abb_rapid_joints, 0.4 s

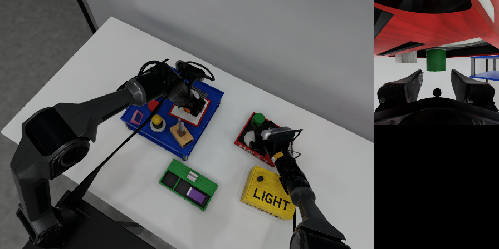R joints 8 153 -95 -46 -39 30, 583 -60 66, 70 63 -34, -67 74 1, 49. L joints -16 122 -96 6 50 -14, 481 190 166, 34 -2 -94, 7 100 0, 79. Camera 167 1 835, 34 20 -92, 52 -86 0
T_ROB_R: MoveAbsJ [7.9,153.2,-95.1,-46.4,-39.3,29.9], vmax, fine, tool0;
T_ROB_R: g_MoveTo 48.7;
T_ROB_L: MoveAbsJ [-16.2,122.0,-95.7,6.0,49.8,-14.3], vmax, fine, tool0;
T_ROB_L: g_MoveTo 79.3;

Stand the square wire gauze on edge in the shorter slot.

T_ROB_R: MoveAbsJ [8.2,151.4,-92.6,-46.5,-39.5,26.9], vmax, fine, tool0;
T_ROB_R: g_MoveTo 18.3;
T_ROB_L: MoveAbsJ [-16.1,120.7,-96.6,5.0,51.7,-12.8], vmax, fine, tool0;
T_ROB_L: g_MoveTo 38.5;
